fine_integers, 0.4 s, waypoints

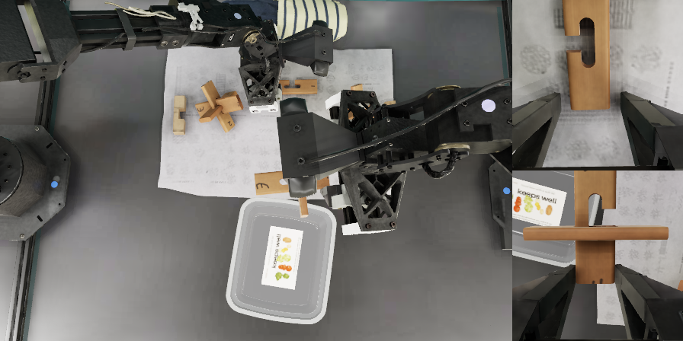R -24 -56 245, -4 37 -93, 99 12 1, 27. L 193 15 15, 0 -18 -98, -100 -3 1, 41. Camera -141 14 790, 22 3 -98, 3 -100 -2
-2390,-5593,24521,-18797,-21314,-3701,2703,19348,1535,1476,21563,-20934,1861,4091

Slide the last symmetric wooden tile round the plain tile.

-2396,-5610,24518,-18791,-21321,-3695,0,19512,767,1757,21976,-21268,1129,4170
